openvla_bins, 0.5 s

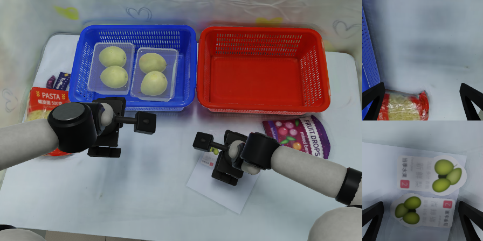R 119 113 825, -19 30 94, 34 -88 35, 88. L -159 34 707, 3 34 94, -4 94 -34, 89. Camera 826, -5 -38 -93

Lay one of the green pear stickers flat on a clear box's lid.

128 128 129 128 128 128 222 128 128 128 128 128 128 253
